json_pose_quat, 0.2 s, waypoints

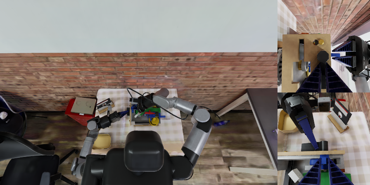R 409 38 271, 1 70 -71, 100 0 2, 16. L 390 78 238, 49 -87 0, 1 1 100, 10. Camera 25 -4 1296, 45 0 -89, -1 -100 0
{"right": {"position": [0.409, 0.038, 0.271], "rotation": [0.263, -0.652, -0.657, -0.274], "gripper": 0.016}, "left": {"position": [0.390, 0.078, 0.238], "rotation": [0.686, 0.683, 0.181, 0.175], "gripper": 0.010}}

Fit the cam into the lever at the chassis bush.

{"right": {"position": [0.409, 0.038, 0.270]}, "left": {"position": [0.390, 0.076, 0.238], "rotation": [0.686, 0.683, 0.180, 0.175], "gripper": 0.023}}
